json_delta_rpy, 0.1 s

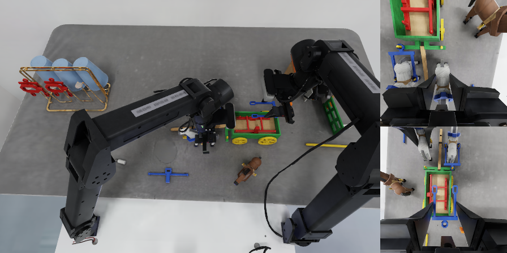R 352 -233 127, -1 35 -94, 100 3 0, 51. L 277 -51 73, 0 -17 -99, -100 -2 1, 30. Camera 3 -16 717, 43 3 -90, 3 -100 -2

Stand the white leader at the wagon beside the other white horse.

{"right": {"grip": 0.45}, "left": {"position": {"x": -0.3, "y": 0.1, "z": -0.3}, "grip": 0.18}}
